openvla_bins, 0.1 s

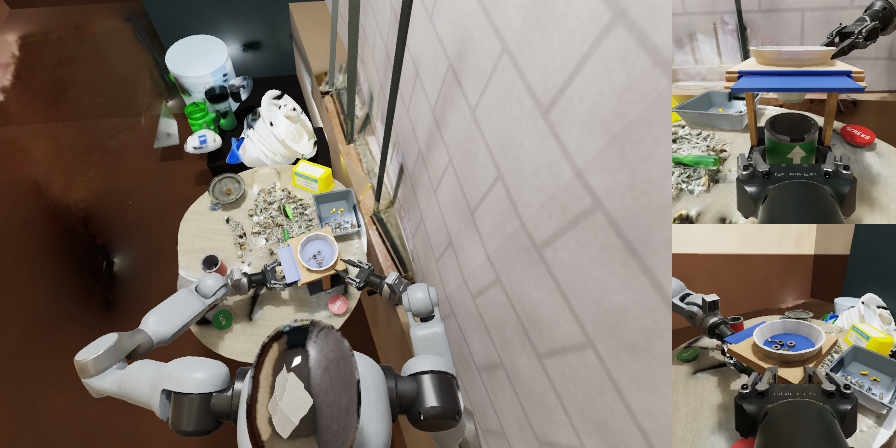R 11 136 1161, -77 -28 57, 55 -75 37, 37. L -143 172 1273, 88 -13 45, 35 84 -42, 71. Camera 1281, 1 -45 -89

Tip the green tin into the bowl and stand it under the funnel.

128 128 128 128 128 128 91 138 125 130 128 128 128 76
